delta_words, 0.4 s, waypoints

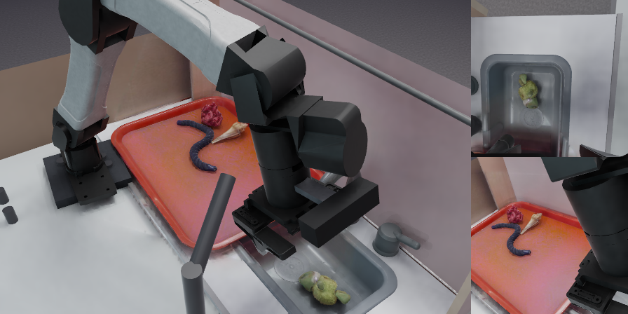R 63 461 404, 23 96 -13, -80 12 -58, 72. Camera 557, 0 63 78, 100 0 0

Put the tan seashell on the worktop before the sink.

R left 51 up 16 away 109 tipnear 8 ccw 26 tipright 8 close 1
